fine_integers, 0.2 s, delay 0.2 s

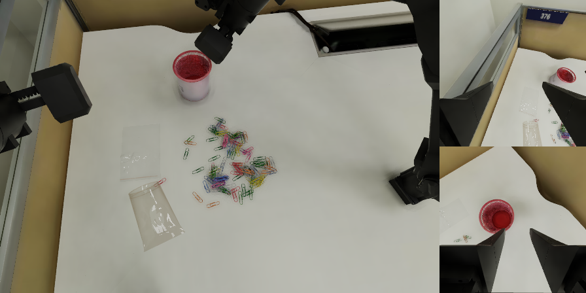R 457 -45 153, 38 26 -89, 57 -82 0, 43. L 347 304 289, 75 -1 -66, -3 -100 -1, 86. Camera 49 141 598, 36 -16 -92, -43 -91 0
45714,-4464,15256,-27859,-8793,-6902,4306,34662,30396,28881,28603,-539,12965,8600

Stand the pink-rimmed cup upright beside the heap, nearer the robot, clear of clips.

46132,-3712,14715,-27759,-8846,-6949,4414,34653,30396,28904,28602,-539,12966,8600
